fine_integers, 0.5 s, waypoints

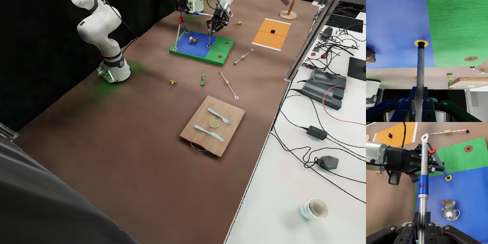R 218 1 252, 43 41 -81, 14 -91 -39, 12. L 383 34 122, 2 -86 -51, 100 2 0, 12. Camera 880 -1118 845, -31 47 -83, 85 52 -2
21787,50,25246,-26405,-572,-6342,1164,38276,3363,12244,15651,16068,-9011,1183

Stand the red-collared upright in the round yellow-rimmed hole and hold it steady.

21619,114,24199,-26404,-659,-6518,20,38272,3369,12245,15654,16075,-9010,0
